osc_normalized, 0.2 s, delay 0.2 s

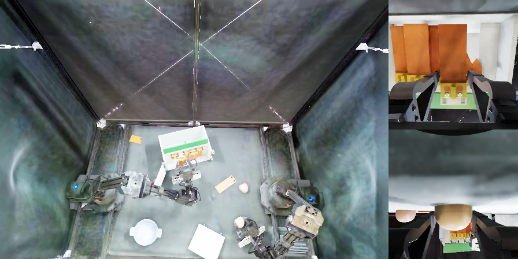R -136 -251 20, 75 44 -50, -51 86 0, 45. L 151 57 98, 96 24 -17, -25 97 0, 43. Camera -238 6 1242, 46 0 -89, 2 -100 2

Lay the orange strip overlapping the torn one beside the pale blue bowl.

[0.002, 0.001, 0.001, 0.000, 0.000, 0.000, -0.26, -0.170, 0.001, 0.045, -0.014, 0.208, -0.036, 0.07]
